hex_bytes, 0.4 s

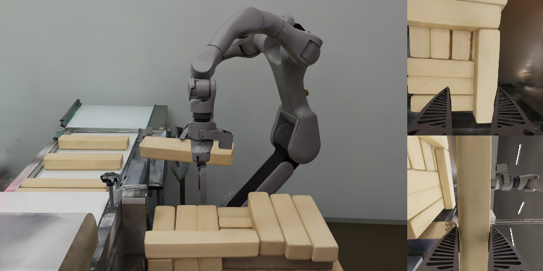R -81 647 1638, -24 -1 -97, 0 -100 2, 66. L -4 672 1302, 0 99 -11, 7 -11 -99, 99. Camera 876, 0 34 94, 100 0 0

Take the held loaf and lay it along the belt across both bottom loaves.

5738676B983A67F80A7C67BD8FA88F7B780381328C
